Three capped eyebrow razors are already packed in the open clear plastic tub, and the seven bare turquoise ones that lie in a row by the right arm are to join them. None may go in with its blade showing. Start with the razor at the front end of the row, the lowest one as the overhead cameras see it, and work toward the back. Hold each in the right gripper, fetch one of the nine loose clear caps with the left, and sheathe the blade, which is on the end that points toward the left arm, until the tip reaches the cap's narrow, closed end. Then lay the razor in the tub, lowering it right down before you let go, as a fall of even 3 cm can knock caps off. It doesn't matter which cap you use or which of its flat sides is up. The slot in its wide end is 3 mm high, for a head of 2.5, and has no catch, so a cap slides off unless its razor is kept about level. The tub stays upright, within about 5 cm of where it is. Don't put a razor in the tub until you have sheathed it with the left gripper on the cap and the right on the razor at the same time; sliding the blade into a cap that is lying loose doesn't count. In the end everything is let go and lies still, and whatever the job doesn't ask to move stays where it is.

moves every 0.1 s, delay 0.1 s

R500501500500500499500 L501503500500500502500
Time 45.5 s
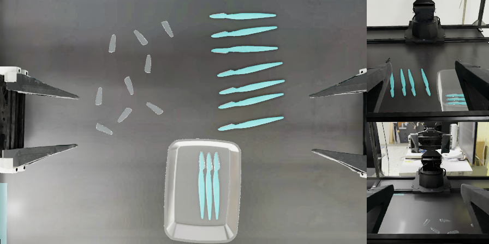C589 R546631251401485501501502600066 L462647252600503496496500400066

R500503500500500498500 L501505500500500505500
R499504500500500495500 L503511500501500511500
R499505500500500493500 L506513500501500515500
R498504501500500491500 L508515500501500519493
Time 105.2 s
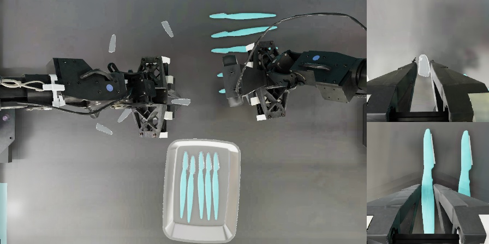C589 R530716271463593495488501599009 L497710264537593499502500600012

R501494497500499500492 L504500501
R500491497500500500492 L503501502
R499488499 L503501502
R498485499 L503501502
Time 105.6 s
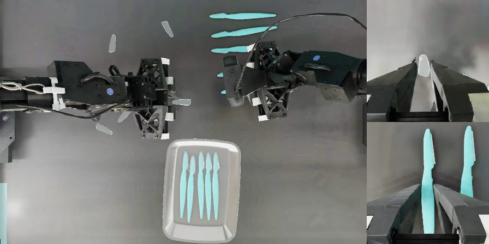C589 R531715271465594494488502599009 L497710264538593500501500600012

R496484499 L503501502
R495486500 L502501501
R494485500 L502501501
R493483500501499503492 L501502501
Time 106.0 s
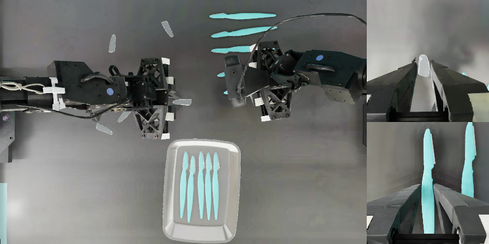C589 R532713271466594494488502599009 L498710264538592500501500600012

R492485500501500503492 L501502501
R492488500500500503492
R492490500500500503492
R492490500501499503492
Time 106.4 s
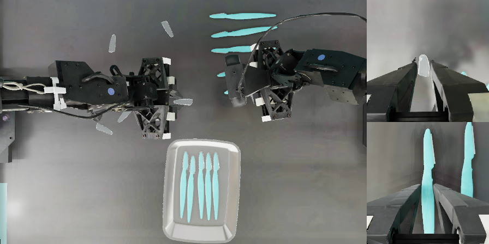C589 R532712270466594493488503599009 L498710264538592500501499600012

R493490501501500503492
R493490501501500503492
R494493501501500503492
R496496500
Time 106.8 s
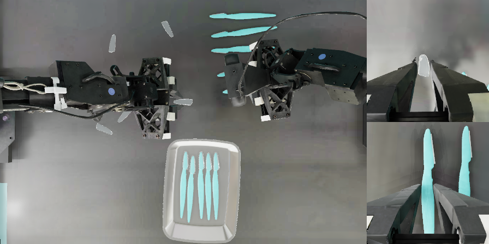C589 R531710271465593494488502599009 L498710264538592500501499600012

R498498500
R498498500
hold
hold
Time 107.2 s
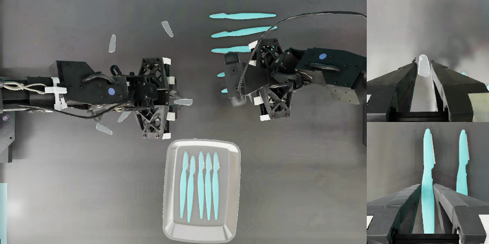C589 R530710271464593494488501599009 L498710264538592500501499600012

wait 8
R498499497500502500492
R496498495500503501492
R490495490500506502492
R486492486500509502492
R484491484500510503492
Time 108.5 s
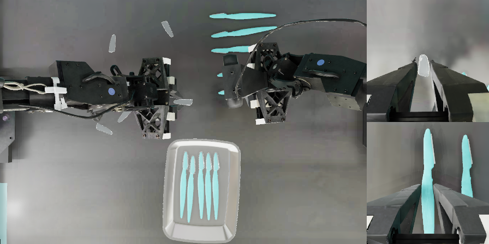C589 R527708268462592497498502600009 L498710264538592500501499600012

R484491485501508503492
R489494491502505502492
R490496495502503501492
R489498497501503501492
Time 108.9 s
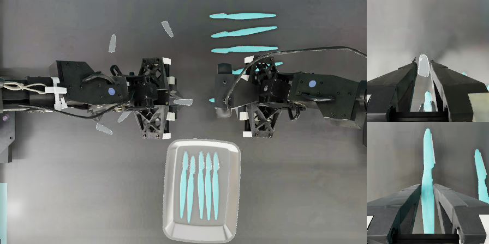C589 R523706264459591501507502600009 L498710264538592500501499600012

R490498498
R491502498501501500492
R492505499
R492506499
